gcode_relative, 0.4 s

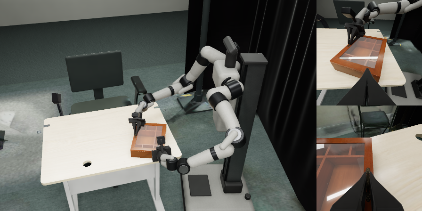R 566 81 73, 9 85 -52, 99 -11 0, 6. L 432 267 131, 20 -95 -25, -98 -21 1, 0. Base. Camera 452 1502 1254, -1 -83 -56, -100 2 0

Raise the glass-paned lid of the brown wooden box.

T1 G91 G1 X-0.5 Y0.9 Z0.2 A0.0 B-0.3 C-0.1 S0.0
T2 G91 G1 X0.7 Y0.0 Z1.6 A0.1 B-0.3 C0.2 S0.0
